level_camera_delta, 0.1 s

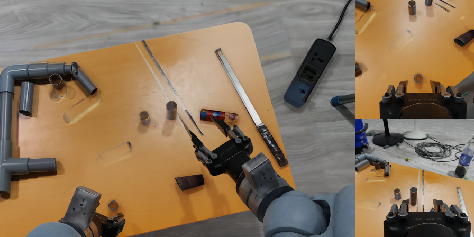R 49 960 266, -44 58 69, 84 -1 55, 48. L -138 1035 114, 14 93 33, 92 0 -39, 48. Camera 1084, 0 96 28, 100 0 0

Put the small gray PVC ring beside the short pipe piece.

R516496497498497499501 L500500500500500500499
